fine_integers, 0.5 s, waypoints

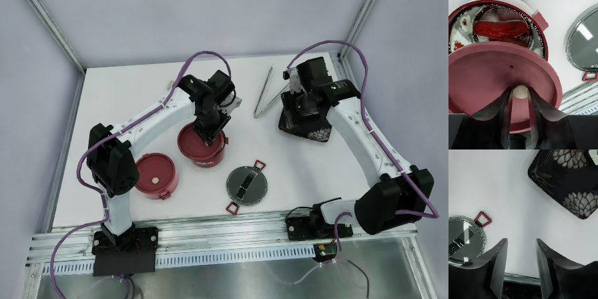R 286 -241 202, 48 11 -87, 22 -97 0, 37. L 271 23 152, 14 -16 -98, -69 -72 2, 20. Camera -151 -8 888, 46 -2 -89, -7 -100 -2
28623,-24070,20210,-29692,-3378,-7749,3692,27054,2350,15174,28163,-11242,2968,1998

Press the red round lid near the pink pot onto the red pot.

28623,-24060,20219,-29683,-3397,-7751,3644,27819,2561,15361,28442,-10674,3279,0
